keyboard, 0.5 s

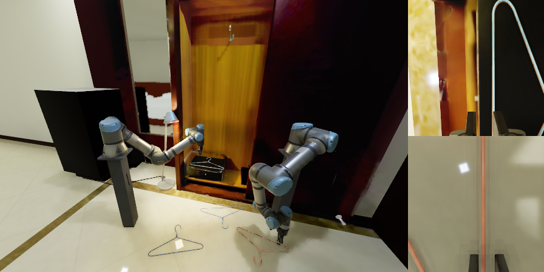R 594 1148 771, 1 100 0, 43 0 90, 16. L -24 741 1411, 0 100 1, 25 -1 97, 18. Camera 1168, 1 35 93, 100 -2 0

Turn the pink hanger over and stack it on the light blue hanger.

R> f2 x5 L> x1
